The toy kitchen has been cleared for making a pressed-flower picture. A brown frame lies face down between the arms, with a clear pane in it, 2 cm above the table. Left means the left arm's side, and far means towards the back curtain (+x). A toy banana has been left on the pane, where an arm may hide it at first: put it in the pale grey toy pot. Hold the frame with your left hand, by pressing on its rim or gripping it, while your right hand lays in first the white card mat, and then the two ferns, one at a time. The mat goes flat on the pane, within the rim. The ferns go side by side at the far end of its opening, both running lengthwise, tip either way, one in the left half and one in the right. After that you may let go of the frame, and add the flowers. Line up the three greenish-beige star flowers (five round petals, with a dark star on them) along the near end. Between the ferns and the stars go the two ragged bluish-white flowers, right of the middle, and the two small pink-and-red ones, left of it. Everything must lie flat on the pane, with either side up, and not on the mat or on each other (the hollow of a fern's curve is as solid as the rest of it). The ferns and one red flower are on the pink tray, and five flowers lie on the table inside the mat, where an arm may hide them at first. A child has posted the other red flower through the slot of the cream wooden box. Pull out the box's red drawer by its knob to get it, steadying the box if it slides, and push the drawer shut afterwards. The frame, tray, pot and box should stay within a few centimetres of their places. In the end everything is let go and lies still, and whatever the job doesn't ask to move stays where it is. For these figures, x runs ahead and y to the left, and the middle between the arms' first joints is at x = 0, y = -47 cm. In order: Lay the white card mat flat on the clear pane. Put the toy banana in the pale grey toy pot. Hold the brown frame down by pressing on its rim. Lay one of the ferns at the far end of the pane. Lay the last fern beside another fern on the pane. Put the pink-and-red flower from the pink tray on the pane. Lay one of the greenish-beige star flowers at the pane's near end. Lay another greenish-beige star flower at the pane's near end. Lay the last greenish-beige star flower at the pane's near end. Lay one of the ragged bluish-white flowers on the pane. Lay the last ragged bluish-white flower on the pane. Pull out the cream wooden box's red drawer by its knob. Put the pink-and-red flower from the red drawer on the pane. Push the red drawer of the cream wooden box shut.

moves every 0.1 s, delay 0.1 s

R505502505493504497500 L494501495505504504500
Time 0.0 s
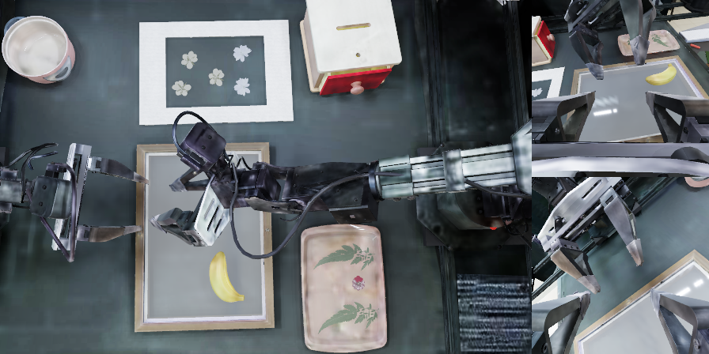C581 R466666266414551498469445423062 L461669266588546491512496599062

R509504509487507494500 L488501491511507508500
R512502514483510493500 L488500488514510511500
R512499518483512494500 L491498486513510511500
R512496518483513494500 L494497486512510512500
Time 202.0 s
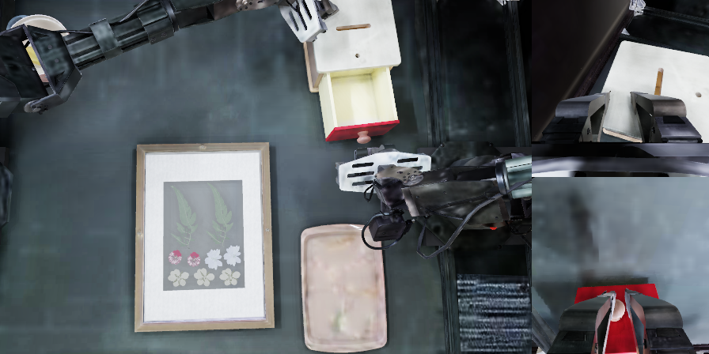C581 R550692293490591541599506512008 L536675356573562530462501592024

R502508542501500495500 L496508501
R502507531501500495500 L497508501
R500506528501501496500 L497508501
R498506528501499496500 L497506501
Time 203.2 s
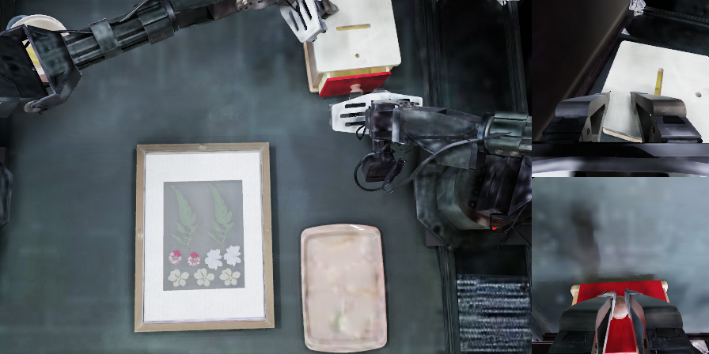C581 R549693316491590542599504511008 L536675356573562530462501592024

R500506511500499496500 L497508501
R499506512500499496500 L497508500
R499506510499499496500 L496509500
R500506508499499497500 L496508501
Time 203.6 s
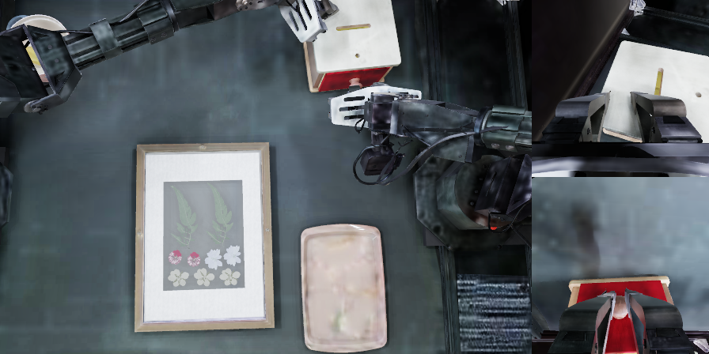C581 R548693319491590542599504511008 L536675356573562530462501592024

R500506505499500497500 L497507501
R500507504499500497500 L497508501
R500506505500500497500 L497507501
R500506505500500497500 L496508501
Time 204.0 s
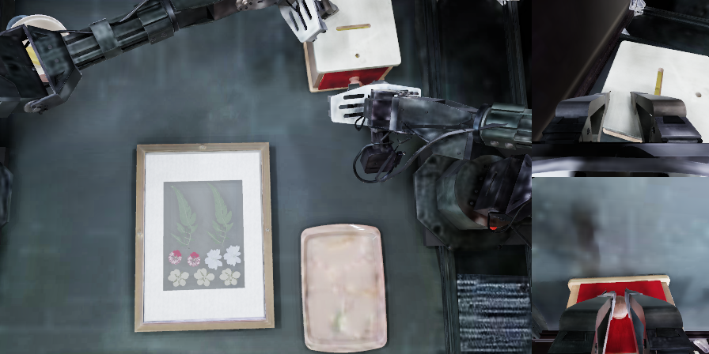C581 R548693320492590542599504511008 L536675356573562530462501592024

R500504504 L497508500
R500502504 L497508499
R500501503 L497508500
L497508499
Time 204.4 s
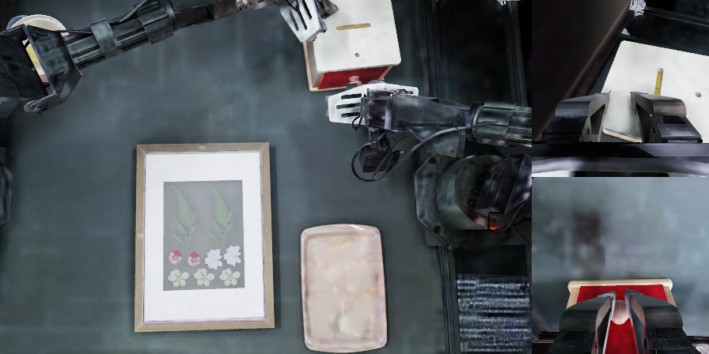C581 R548695320494591542599502512008 L536675356573562530462501592024

L498508498
L497508499
L497508499
L497508499
L497507499
L497508499
L497507499
L497508499
L497507499
L498508498
R501496485 L496495498
R503492470 L495481497
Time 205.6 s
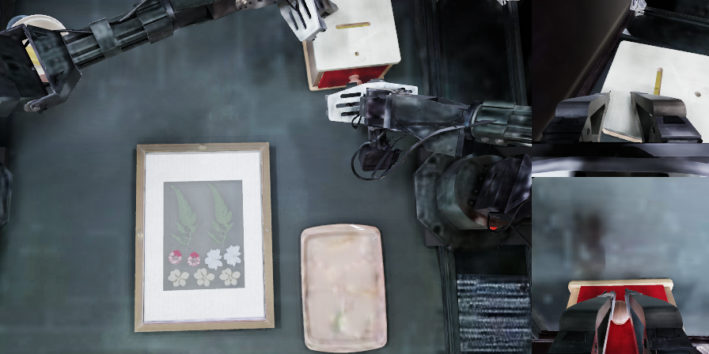C581 R548694321494590542599502511008 L536675356573562530462501592024

R502493471 L496481497
R506487462498498498523 L487471493
R511476456497500498523 L478460489
R510473452497499498537 L470459486500500497517
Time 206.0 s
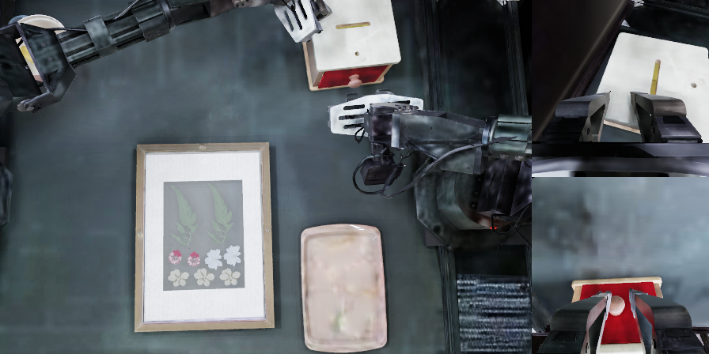C581 R548688313492590544599503511023 L532676354569567528462501592024

R508474458498499498526 L469457485502500495517
R507478465498499498514 L471459488503500495510
R505485473 L480465492503499495500
R504495483 L483468494503499495514
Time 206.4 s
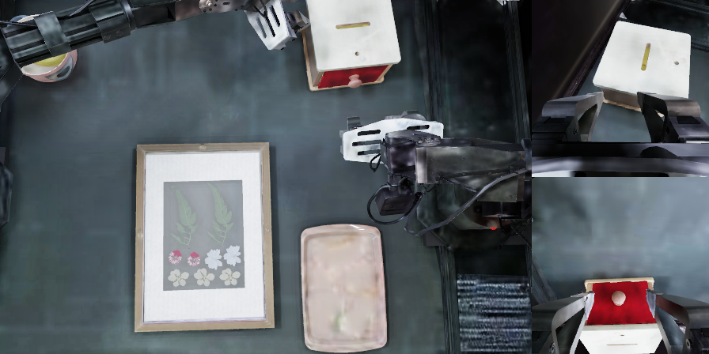C581 R550678301493590544599503511054 L522671348569567527462502592041

R503501490 L484470493502500495514
R503503492 L486470494502500495508
R502504493 L488471496502500496500
R502505492 L490473498503500496500
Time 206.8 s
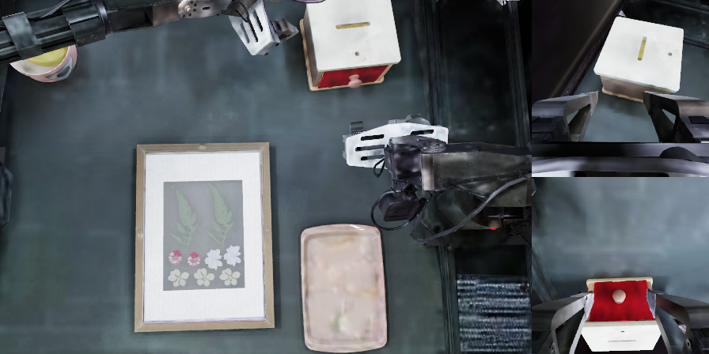C581 R551676299493590543599503511055 L516668345569567527462502592055

R502504492 L492474499503500496500
R502504494 L493474499503499495500
R502503497 L493475499503499495500
R502503499 L494476499502500496500
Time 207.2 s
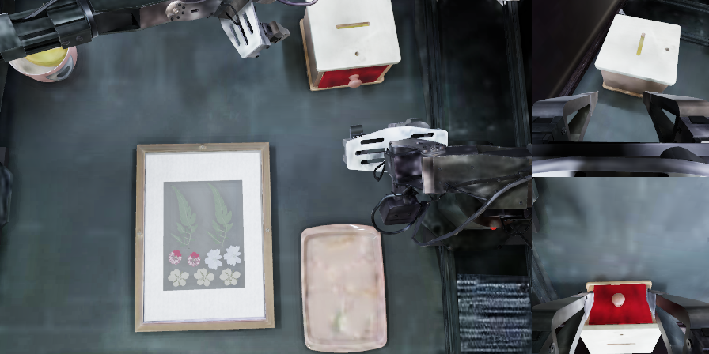C581 R551676298493590542599502512055 L512667344569567527462502592055

R502503499 L496476499502500496500
R502502499 L497478500502500496500
R502502500 L499478502502500496500
R502501500 L500479502502499496500
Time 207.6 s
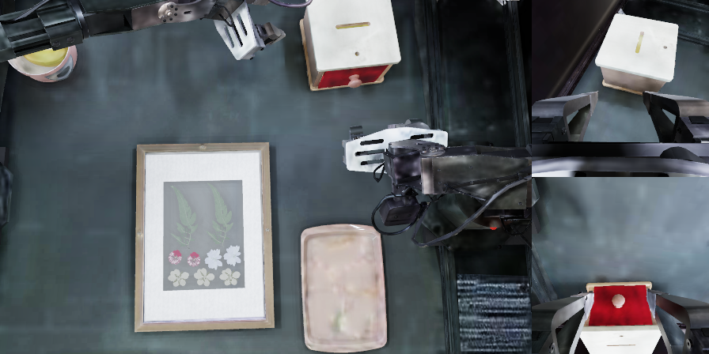C581 R551677297493591542599502512055 L511666343569567527462502592055

L500479503502499496500
L500479503502500496500
L501479503502500496500
L500483503502499497500
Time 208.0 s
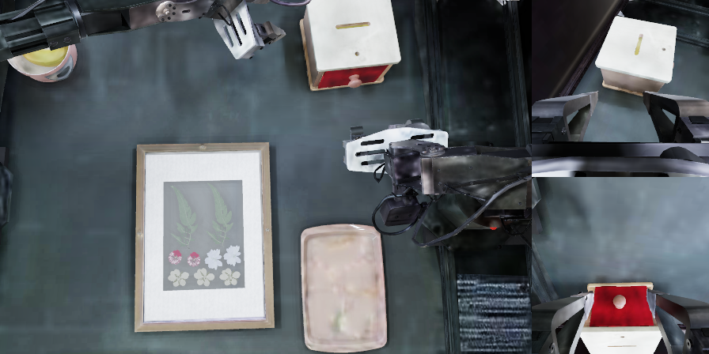C581 R551677297494591542599502512055 L511664342570566527462502593055

L500490503
L500494503
L500497502
L500498501
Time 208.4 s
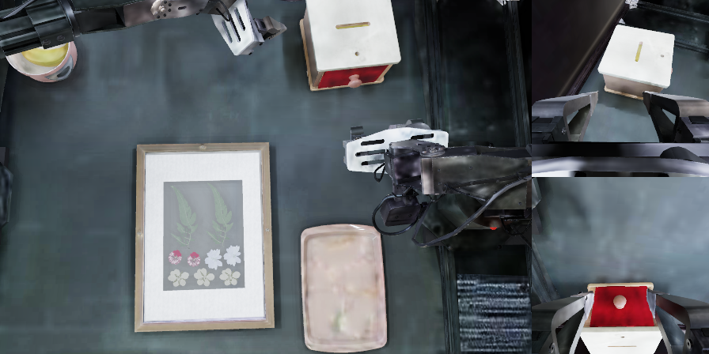C581 R551677297494591542599501512055 L511661343571564529462501592055

hold
hold
hold
hold
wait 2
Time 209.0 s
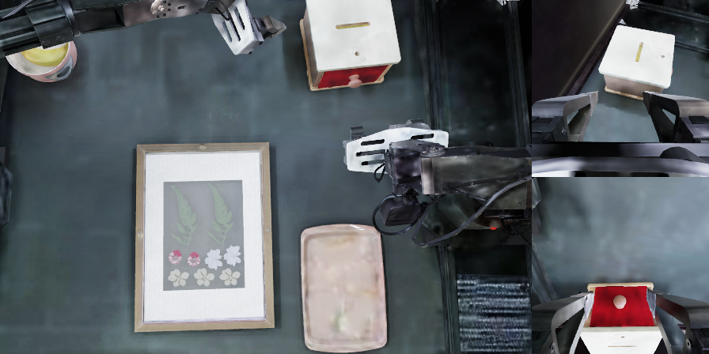C581 R551677297494591542599501512055 L511661343571564529462501592055

hold
hold
hold
hold
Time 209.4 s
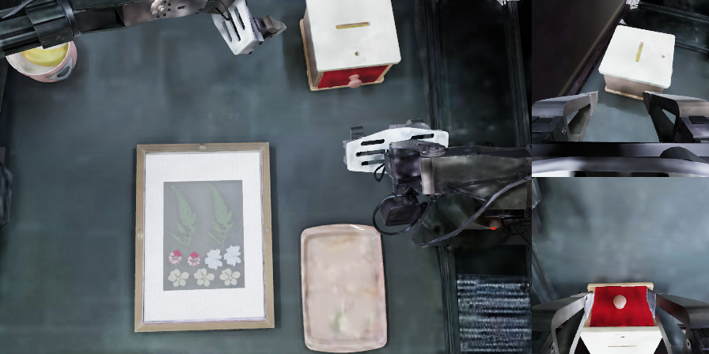C581 R551677297494591542599501512055 L511661343571564529462501592055

hold
hold
hold
hold
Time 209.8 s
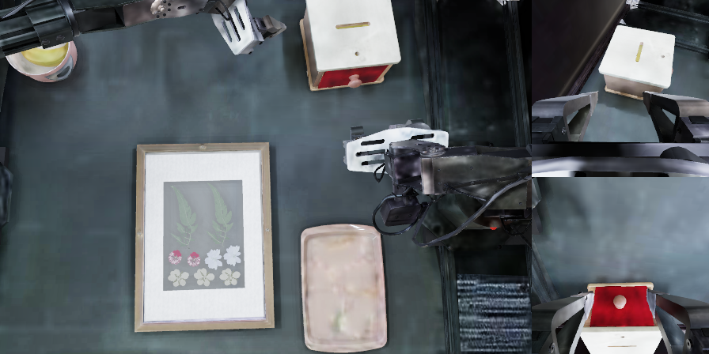C581 R551677297494591542599501512055 L511661343571564529462501592055

done
